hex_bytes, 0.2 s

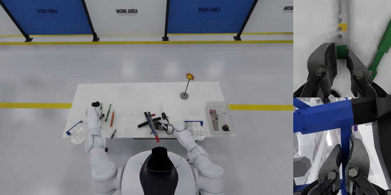R 1 1271 561, -96 7 26, 4 99 -12, 13. L -457 1320 664, -6 94 34, 99 0 16, 14. Camera 1335, -2 84 55, 100 3 0

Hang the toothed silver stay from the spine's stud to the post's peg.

800800800800800800FFF800800800800800800FFF
